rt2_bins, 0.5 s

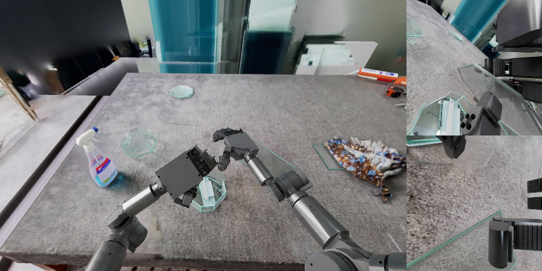R 608 -85 58, 10 36 -93, -99 16 -4, 123, tips -60 -29 152, -101 -167 146, -77 -188 143, -6 -91 65. L 458 13 170, 62 -19 -76, 60 -52 61, 0, tips -59 100 108, -55 109 108, -23 105 98, -11 105 32. Base. Camera 58 1 696, 72 0 -69, 0 -100 -1

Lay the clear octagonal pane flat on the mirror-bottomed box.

0 128 128 122 128 128 128 0 128 128 128 128 128 128 128 128 128 128 128 128 134 119 121 142 118 113 255 128 128 128 128 128 128 128 128 128 128 128 128 128 128 128
